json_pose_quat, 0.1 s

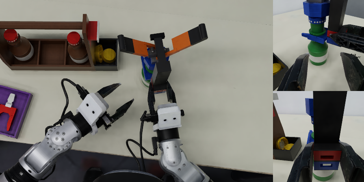R 321 -24 110, 96 27 -1, 27 -96 -4, 30. L 288 55 118, 71 -68 -20, -69 -72 0, 43. Camera 80 3 967, 25 3 -97, 11 -99 0
{"right": {"position": [0.321, -0.024, 0.110], "rotation": [0.109, -0.704, -0.081, -0.697], "gripper": 0.030}, "left": {"position": [0.288, 0.055, 0.118], "rotation": [0.237, 0.718, -0.289, 0.587], "gripper": 0.043}}

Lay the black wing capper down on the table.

{"right": {"position": [0.319, -0.026, 0.109], "rotation": [0.095, -0.700, -0.096, -0.701], "gripper": 0.000}, "left": {"rotation": [0.237, 0.718, -0.290, 0.586]}}
